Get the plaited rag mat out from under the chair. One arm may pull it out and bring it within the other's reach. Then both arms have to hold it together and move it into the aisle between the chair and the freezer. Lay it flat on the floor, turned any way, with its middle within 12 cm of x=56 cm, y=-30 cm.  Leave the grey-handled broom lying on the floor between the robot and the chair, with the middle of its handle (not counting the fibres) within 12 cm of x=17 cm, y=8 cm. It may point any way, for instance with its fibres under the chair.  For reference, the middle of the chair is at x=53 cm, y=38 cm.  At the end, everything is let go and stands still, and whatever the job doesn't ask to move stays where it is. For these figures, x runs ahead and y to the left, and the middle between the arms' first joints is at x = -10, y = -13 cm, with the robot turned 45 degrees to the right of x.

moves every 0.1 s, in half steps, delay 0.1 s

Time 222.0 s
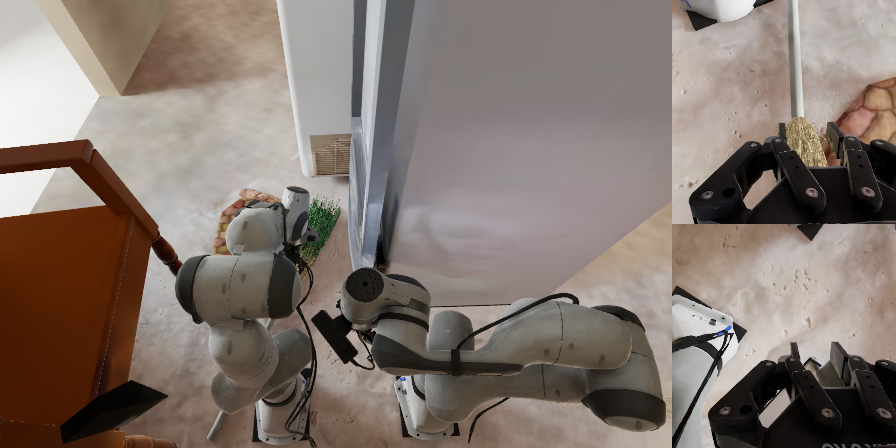C558 R516744317498600506437494577038e632677282 L456787370479587455408499540046e461651309

hold
hold
hold
hold
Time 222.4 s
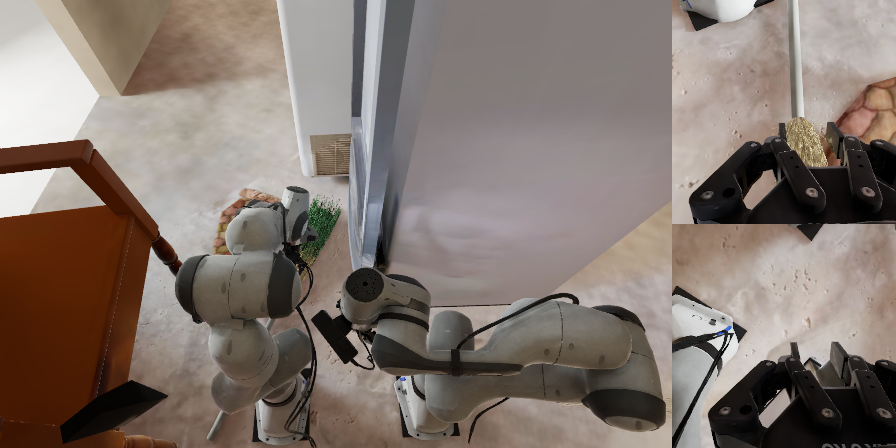C558 R516744317498600506437494577038e632677282 L456787370480587455408500540046e461651309

hold
hold
hold
hold
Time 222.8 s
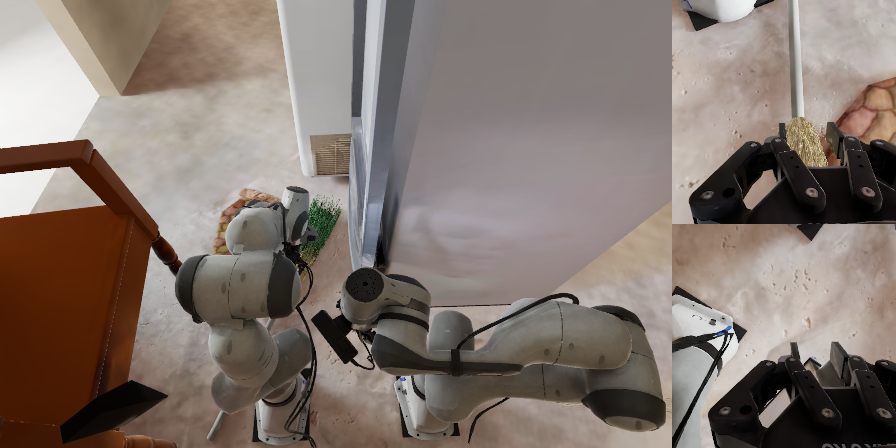C558 R516744317498600506437494577038e632677282 L456787370480587455408500540046e461651309

done
